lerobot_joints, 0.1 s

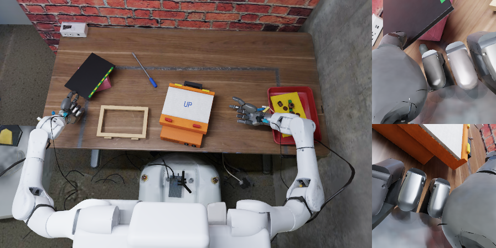R joints -49 -56 -4 -89 85 -66 -1, 529 -248 130, 38 93 0, -1 0 100, 92, tips -33 -105 249, -33 -214 250, -3 -137 150, 18 -140 143, 34 -152 127. L joints 65 63 -4 -84 -122 32 47, 577 526 93, 95 -31 -8, -9 -1 -100, 26, tips -45 149 237, -44 182 237, -19 146 142, 0 150 132, 19 159 122. Camera 29 -29 1306, 32 0 -95, 3 -100 1
{"right_j1.pos": -48.5, "right_j2.pos": -55.9, "right_j3.pos": -3.5, "right_j4.pos": -88.5, "right_j5.pos": 85.3, "right_j6.pos": -66.1, "right_j7.pos": -0.6, "right_grip.pos": 97, "right_thumb_x.pos": -33.5, "right_thumb_y.pos": -105.2, "right_thumb_z.pos": 249.3, "right_index_x.pos": -33.0, "right_index_y.pos": -214.1, "right_index_z.pos": 249.7, "right_middle_x.pos": -3.4, "right_middle_y.pos": -137.1, "right_middle_z.pos": 150.0, "right_ring_x.pos": 18.2, "right_ring_y.pos": -140.1, "right_ring_z.pos": 142.8, "right_little_x.pos": 34.1, "right_little_y.pos": -151.8, "right_little_z.pos": 126.8, "left_j1.pos": 64.6, "left_j2.pos": 62.7, "left_j3.pos": -3.6, "left_j4.pos": -84.1, "left_j5.pos": -122.3, "left_j6.pos": 32.4, "left_j7.pos": 46.8, "left_grip.pos": 27, "left_thumb_x.pos": -44.6, "left_thumb_y.pos": 148.6, "left_thumb_z.pos": 236.7, "left_index_x.pos": -44.2, "left_index_y.pos": 182.1, "left_index_z.pos": 236.6, "left_middle_x.pos": -19.0, "left_middle_y.pos": 145.6, "left_middle_z.pos": 141.8, "left_ring_x.pos": -0.2, "left_ring_y.pos": 150.5, "left_ring_z.pos": 131.6, "left_little_x.pos": 19.0, "left_little_y.pos": 158.8, "left_little_z.pos": 122.1}

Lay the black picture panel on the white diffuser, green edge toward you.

{"right_j1.pos": -48.5, "right_j2.pos": -55.9, "right_j3.pos": -3.5, "right_j4.pos": -88.5, "right_j5.pos": 85.3, "right_j6.pos": -66.1, "right_j7.pos": -0.6, "right_grip.pos": 100, "right_thumb_x.pos": -33.2, "right_thumb_y.pos": -106.0, "right_thumb_z.pos": 249.4, "right_index_x.pos": -32.9, "right_index_y.pos": -213.8, "right_index_z.pos": 249.8, "right_middle_x.pos": -3.4, "right_middle_y.pos": -137.1, "right_middle_z.pos": 149.9, "right_ring_x.pos": 18.2, "right_ring_y.pos": -140.1, "right_ring_z.pos": 142.8, "right_little_x.pos": 34.1, "right_little_y.pos": -151.8, "right_little_z.pos": 126.8, "left_j1.pos": 60.3, "left_j2.pos": 61.8, "left_j3.pos": -0.6, "left_j4.pos": -82.5, "left_j5.pos": -121.7, "left_j6.pos": 32.8, "left_j7.pos": 47.7, "left_grip.pos": 26, "left_thumb_x.pos": -44.6, "left_thumb_y.pos": 148.6, "left_thumb_z.pos": 236.7, "left_index_x.pos": -44.2, "left_index_y.pos": 182.1, "left_index_z.pos": 236.6, "left_middle_x.pos": -19.0, "left_middle_y.pos": 145.6, "left_middle_z.pos": 141.8, "left_ring_x.pos": -0.2, "left_ring_y.pos": 150.5, "left_ring_z.pos": 131.6, "left_little_x.pos": 19.0, "left_little_y.pos": 158.8, "left_little_z.pos": 122.1}
